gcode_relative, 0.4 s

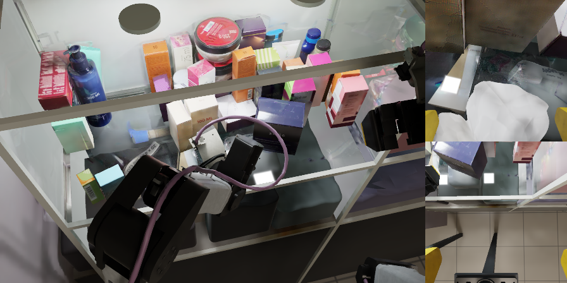R 194 -274 312, 48 -1 -88, -2 -100 0, 94. L 368 -16 25, 76 -2 -65, 18 -95 25, 93. Camera -101 97 820, 55 -12 -83, -22 -98 0

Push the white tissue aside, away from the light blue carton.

T2 G91 G1 X-2.0 Y-6.4 Z11.9 A-0.2 B-0.5 C-0.9 S94.4
